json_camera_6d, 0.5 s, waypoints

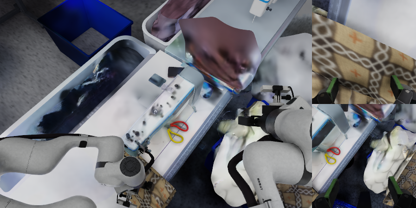R 347 53 833, -2 -2 100, 100 1 2, 86. L -83 376 1097, 1 49 87, -96 -23 14, 86. Camera 1161, 0 -49 -87
{"right": {"position": [0.347, 0.053, 0.833], "rotation": [0.007, -1.000, -0.017, 1.000, 0.007, 0.019], "gripper": 0.086}, "left": {"position": [-0.083, 0.376, 1.097], "rotation": [-0.274, 0.841, -0.466, -0.962, -0.232, 0.145], "gripper": 0.086}}

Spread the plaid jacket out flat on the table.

{"right": {"position": [0.347, 0.053, 0.833], "rotation": [0.007, -1.000, -0.017, 1.000, 0.007, 0.019], "gripper": 0.086}, "left": {"position": [-0.054, 0.407, 1.088], "rotation": [-0.253, 0.842, -0.477, -0.968, -0.221, 0.122], "gripper": 0.086}}
